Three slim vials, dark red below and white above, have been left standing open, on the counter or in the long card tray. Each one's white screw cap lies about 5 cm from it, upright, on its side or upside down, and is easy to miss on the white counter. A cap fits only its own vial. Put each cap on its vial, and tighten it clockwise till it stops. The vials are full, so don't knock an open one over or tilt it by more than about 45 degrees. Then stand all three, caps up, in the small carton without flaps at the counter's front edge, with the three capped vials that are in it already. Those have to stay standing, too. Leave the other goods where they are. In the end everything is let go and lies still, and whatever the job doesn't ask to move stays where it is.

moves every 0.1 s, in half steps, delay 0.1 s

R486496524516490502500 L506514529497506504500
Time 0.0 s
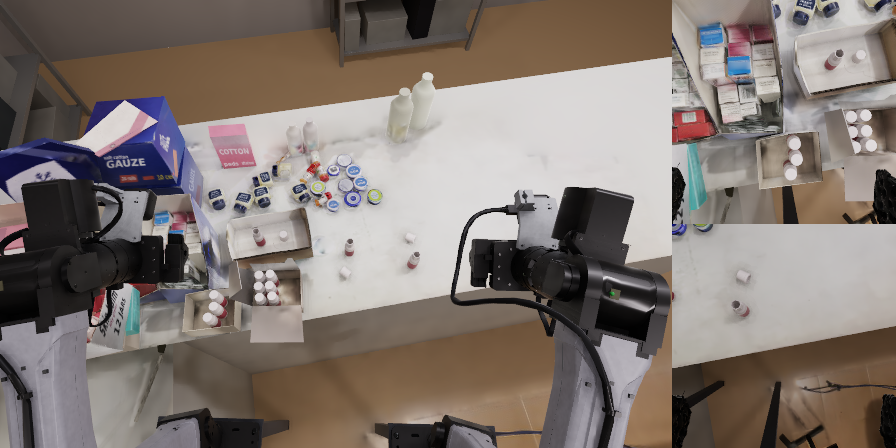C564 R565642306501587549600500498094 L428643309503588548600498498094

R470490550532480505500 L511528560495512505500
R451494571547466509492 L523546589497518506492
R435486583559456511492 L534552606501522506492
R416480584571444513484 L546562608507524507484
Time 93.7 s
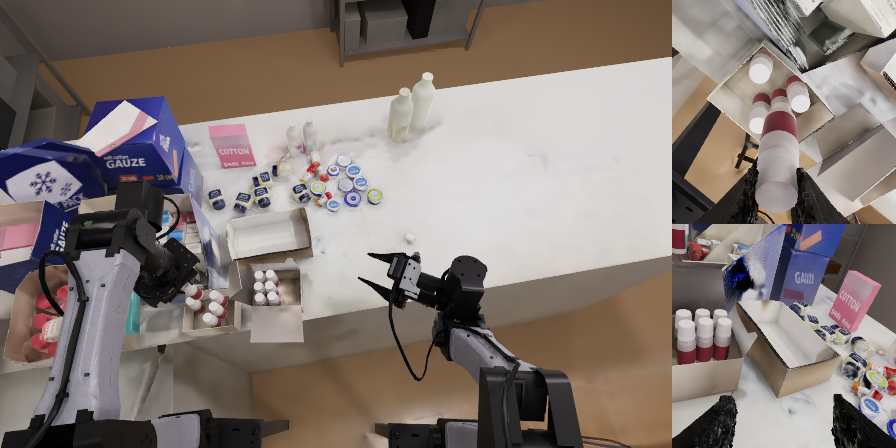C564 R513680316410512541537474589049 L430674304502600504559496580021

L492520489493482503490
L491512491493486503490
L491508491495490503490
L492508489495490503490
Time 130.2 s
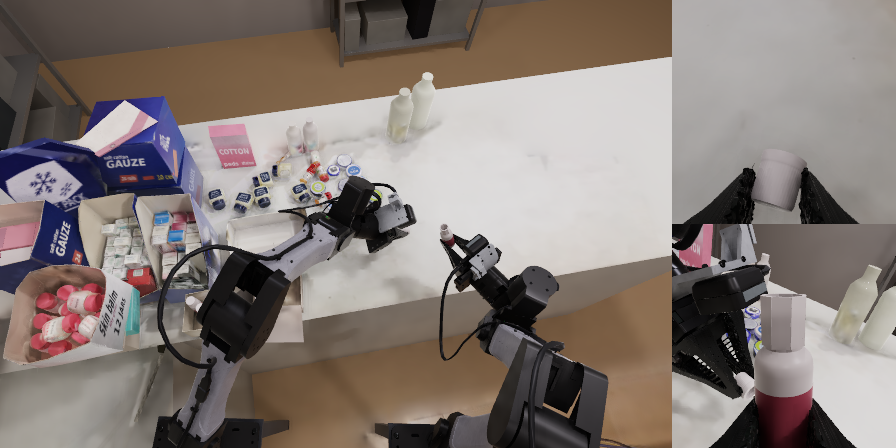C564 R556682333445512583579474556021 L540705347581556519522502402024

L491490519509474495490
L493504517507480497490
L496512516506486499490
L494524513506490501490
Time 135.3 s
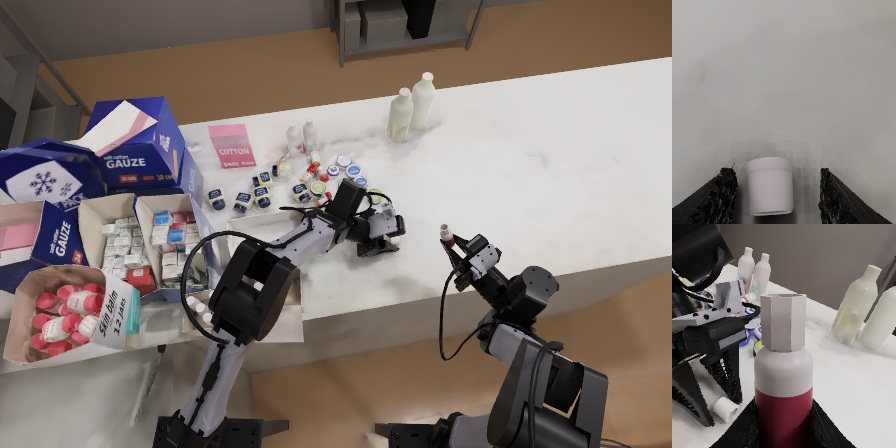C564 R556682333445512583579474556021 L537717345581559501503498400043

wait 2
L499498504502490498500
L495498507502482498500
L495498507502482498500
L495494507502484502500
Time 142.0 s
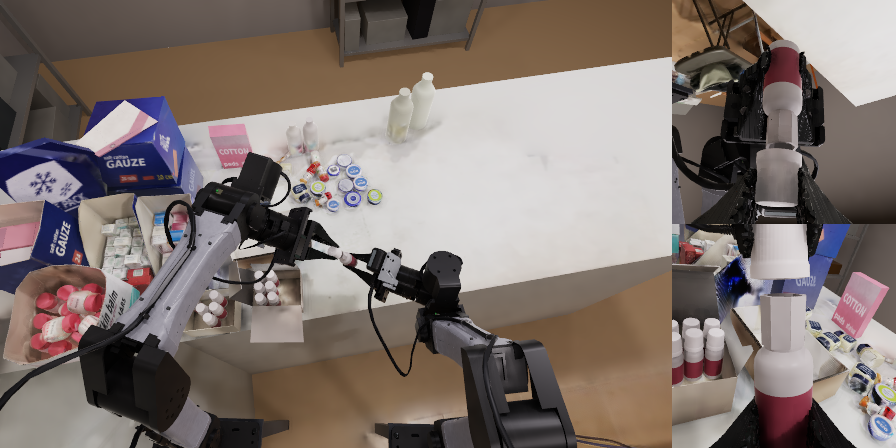C564 R504682320410512542538474589021 L500665317580559489529477593021

L502494500
L500494500
L500494500
L498494500
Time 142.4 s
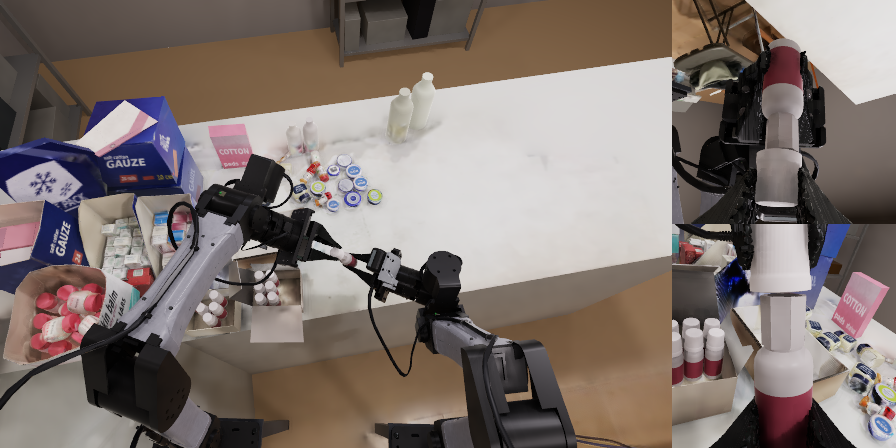C564 R504682320410512542538474589021 L501666317581558489529477593021

L498492500
L498492500
L498492500
L500498502
L502504502
L501510504
L503514505
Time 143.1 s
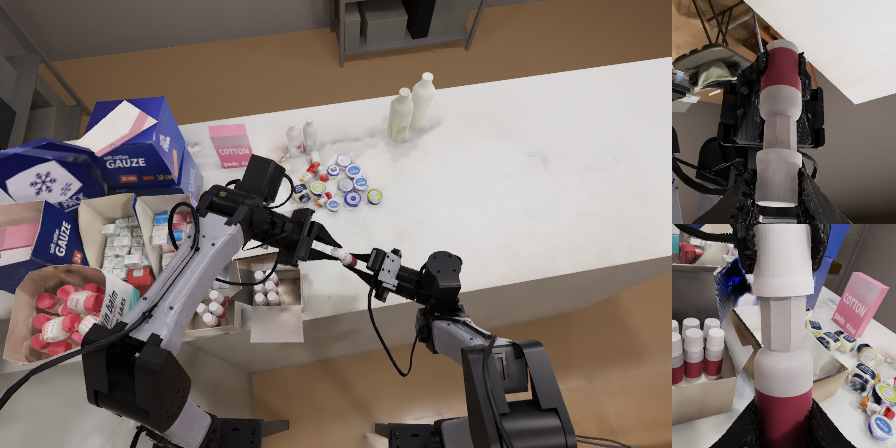C564 R504682320410512542538474589021 L502666317581558490528477593021

L503516507
L501512506
L503514507
L505516507
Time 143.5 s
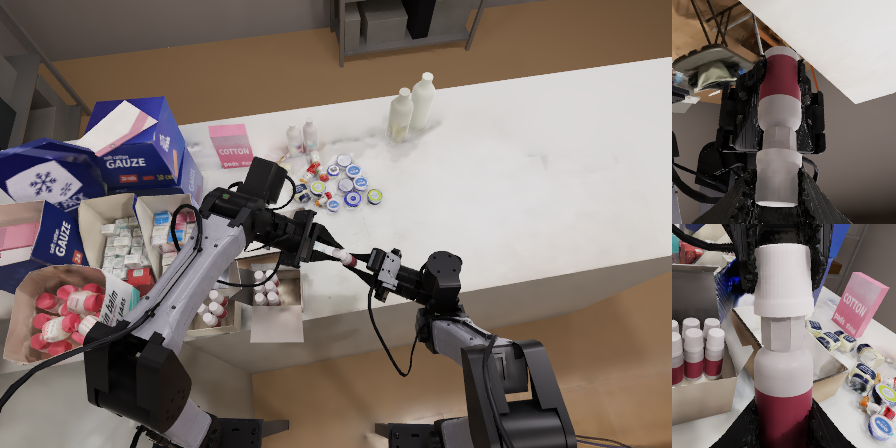C564 R504682320410512542538474589021 L502667317581557490528476593021

L507520505
L507522505
L507522505
L506518503
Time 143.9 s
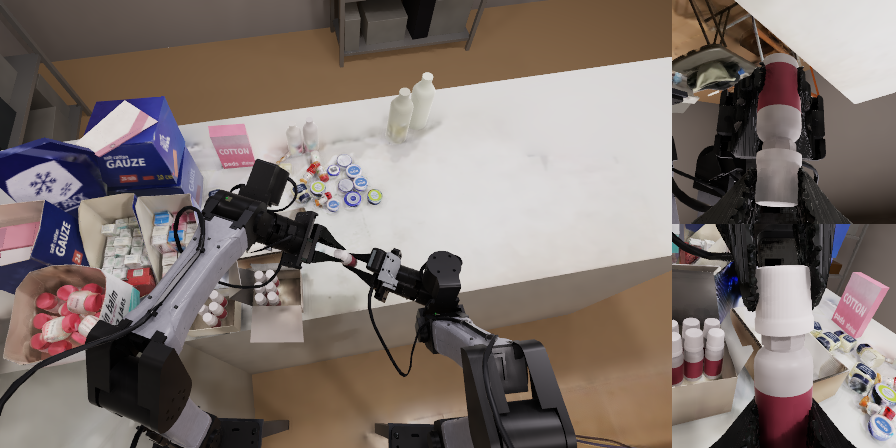C564 R504682321410512542538474589021 L503669318581557490528476593021

L504516501
L504516499
L500500500500500500490
hold
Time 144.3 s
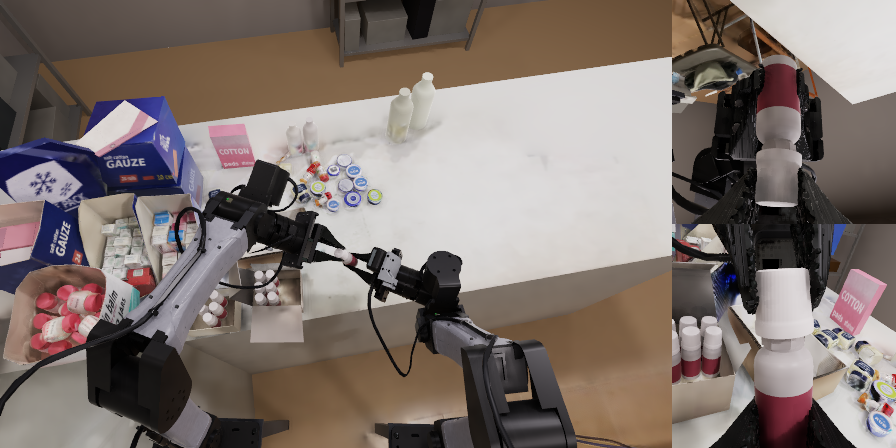C564 R505682321410513543539475589021 L503669318582557491527476593021

hold
R498496498
L500500500500500500526
L500500500500500500526
L500500500500500500516
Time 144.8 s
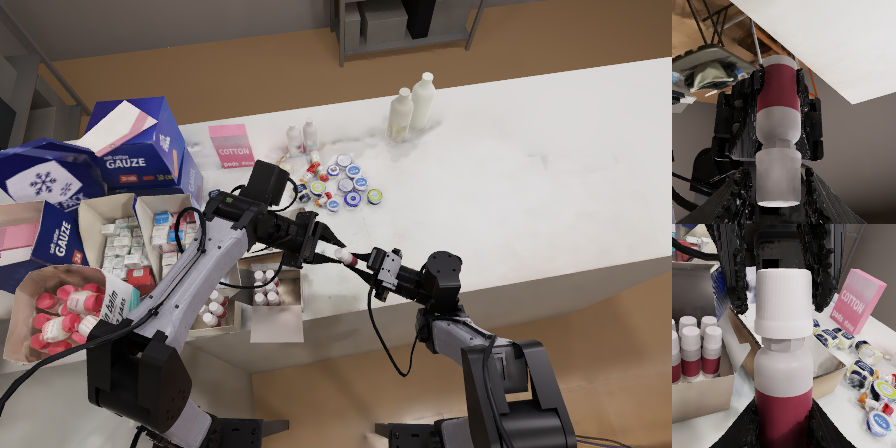C564 R505682321410513543539475589021 L503669318582557491527476593037

hold
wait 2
L488496496503494521500
L475492490504486541500
L467482493510480556500
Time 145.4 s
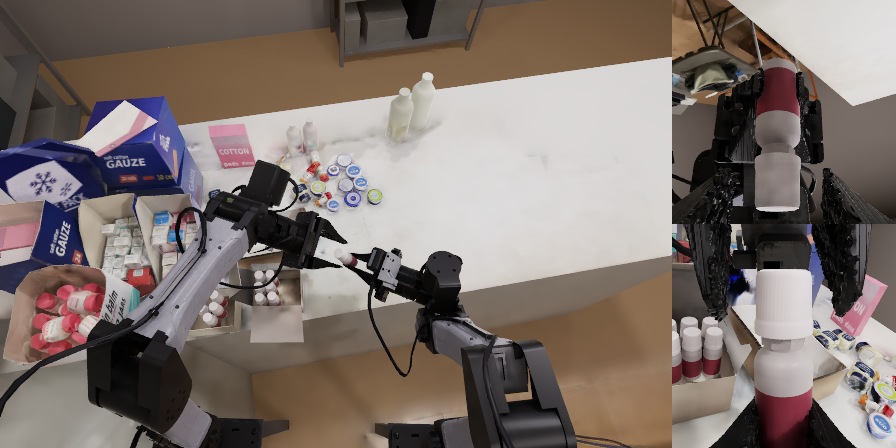C564 R505682321410513542538475589021 L503670318580559491528476593045

L460468496515476563500
L459474504516472567500
L458490508511468571500
L463492506509468562500
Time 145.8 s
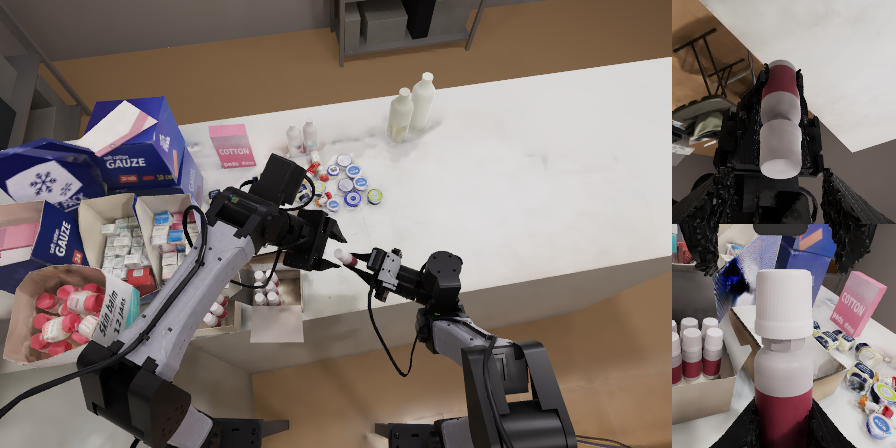C564 R505682321410513542538474589021 L502666317563578502527476593045

L465486507510468554500
L474490510508472542500
L484496514505478533500
L484514512498484526500
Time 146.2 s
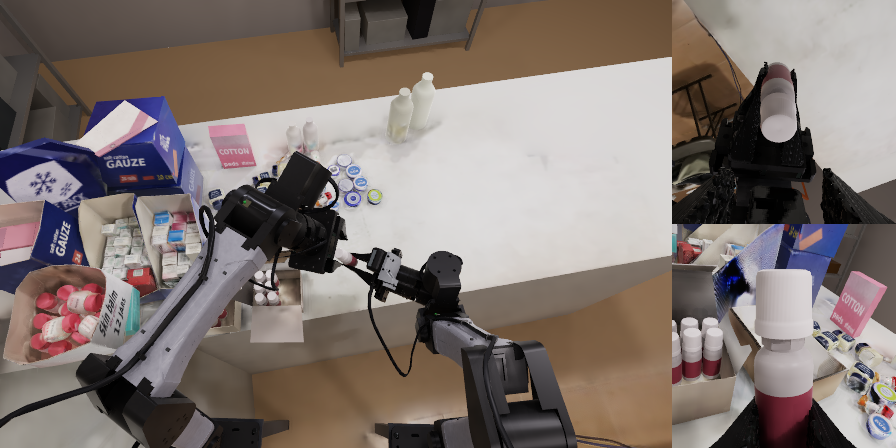C564 R505682321410513542538474589021 L502660316547587513522474594045

L485530508495488521500
L481532505493490519500
L483524505496494516500
L483522505496494516500
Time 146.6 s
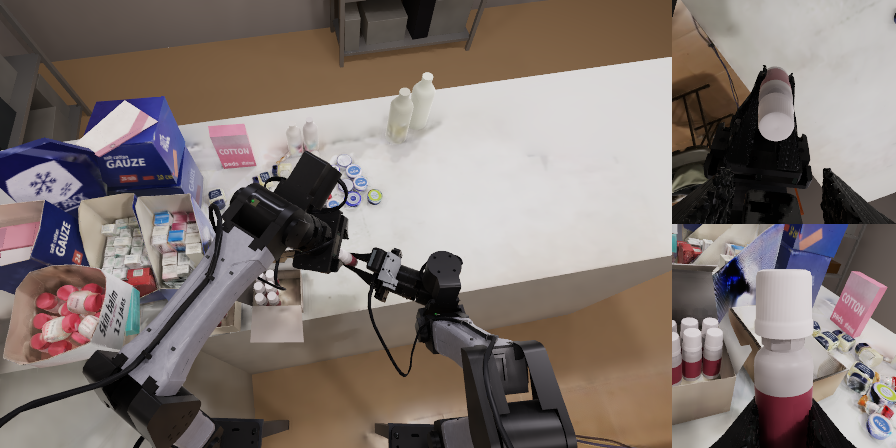C564 R505682321410513542538474589021 L503661316543589514520475595045

L483522505496494514500
L485520508496494514500
L485520508498496514500
L487516508498496512500
